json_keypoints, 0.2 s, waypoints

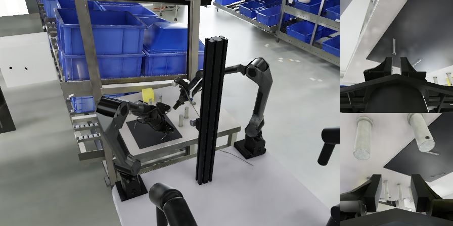R 300 -49 93, 35 43 -83, -64 76 12, 42. L 195 67 36, 33 -46 -83, 82 57 1, 15. Camera -811 448 870, 77 -31 -56, -38 -93 0
{"right": {"points": [257.9, -100.5, 192.8, 319.7, -72.5, 89.2, 280.1, -25.9, 96.4]}, "left": {"points": [156.2, 122.3, 135.0, 210.0, 77.4, 36.0, 180.9, 57.0, 35.8]}}

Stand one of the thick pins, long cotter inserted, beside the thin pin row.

{"right": {"points": [229.8, -112.6, 203.4, 299.0, -102.8, 101.0, 267.4, -49.2, 103.7]}, "left": {"points": [156.3, 122.4, 135.4, 210.5, 77.7, 36.4, 180.7, 56.8, 36.1]}}
